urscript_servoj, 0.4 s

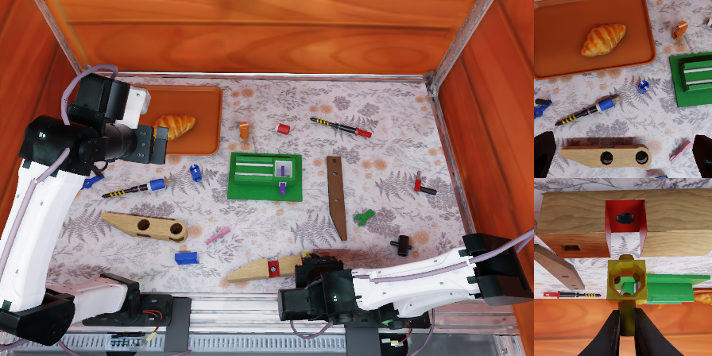R joints 96 70 35 -52 45 -94, 109 -121 94, 71 9 -70, -12 99 1, 11. L joints -18 71 93 -77 -5 -7, 274 239 332, 58 -9 -81, -16 -99 -1, 90. Camera -146 5 957, 48 -2 -88, 0 -100 3
servoj([1.6760, 1.2153, 0.6108, -0.9086, 0.7898, -1.6381]) # right
rq_move(223) # right
servoj([-0.3125, 1.2346, 1.6296, -1.3373, -0.0903, -0.1253]) # left
rq_move(2) # left

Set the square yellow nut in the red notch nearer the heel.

servoj([1.6685, 1.2278, 0.5968, -0.8786, 0.7800, -1.6459]) # right
rq_move(255) # right
